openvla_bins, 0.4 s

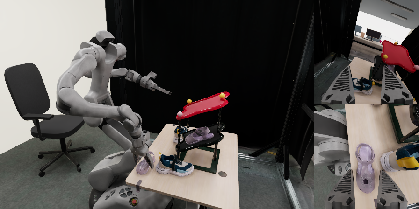R -77 367 1208, 15 83 53, 87 15 -47, 101. L 90 -89 1527, 89 43 -16, -19 2 -98, 119. Camera 786, 0 -94 -34

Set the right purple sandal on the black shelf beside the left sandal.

123 130 124 181 129 115 217 128 128 128 128 128 128 252
